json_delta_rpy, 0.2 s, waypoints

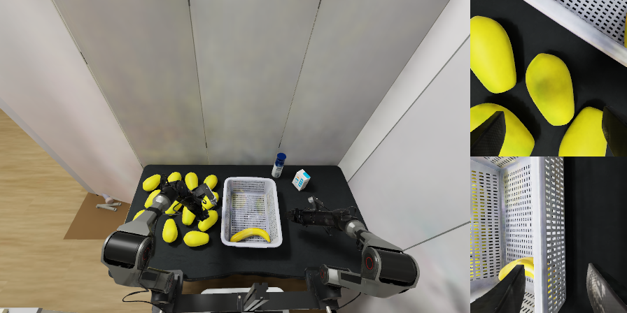R 239 -204 129, 35 61 -70, -4 -74 -67, 45. L 270 183 150, 10 -33 -94, -85 -51 9, 78. Camera -125 70 977, 64 -3 -76, -2 -100 3

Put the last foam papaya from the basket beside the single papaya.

{"right": {"position": {"x": 0.0, "y": 0.0, "z": 0.1}, "rotation": {"roll": -0.1, "pitch": -0.1, "yaw": 0.1}}, "left": {"position": {"x": -0.6, "y": 1.1, "z": 5.3}, "rotation": {"roll": -0.1, "pitch": 0.1, "yaw": 0.0}}}
